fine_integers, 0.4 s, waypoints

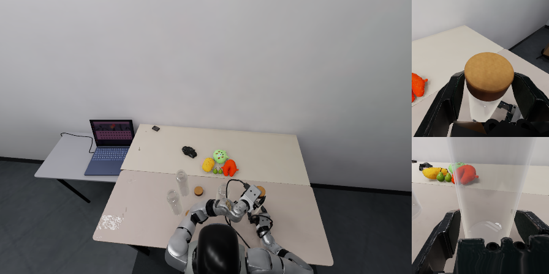R 263 -199 49, 96 24 -15, 25 -97 0, 62. L 258 -181 232, 66 -68 -33, -71 -71 5, 49. Camera -86 37 1017, 64 3 -77, 6 -100 0
26289,-19900,4937,-22512,-2861,-19330,6238,25820,-18127,23174,20730,-8192,14483,4897

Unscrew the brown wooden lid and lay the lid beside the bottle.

26270,-19979,4836,-22570,-2835,-19304,2144,23109,-13239,18638,20476,-9024,14187,676
